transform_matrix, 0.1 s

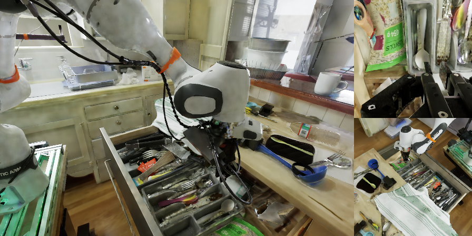R 588 -297 10, 8 -2 -100, 2 100 -2, 19. Camera 273 -598 417, 40 80 -45, 90 -43 4
matrix: -0.997 0.018 0.082 0.588 0.016 1.000 -0.019 -0.297 -0.082 -0.018 -0.996 0.010; gripper: 0.019

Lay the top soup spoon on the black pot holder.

matrix: -0.999 -0.027 0.045 0.593 -0.028 0.999 -0.016 -0.304 -0.045 -0.018 -0.999 -0.033
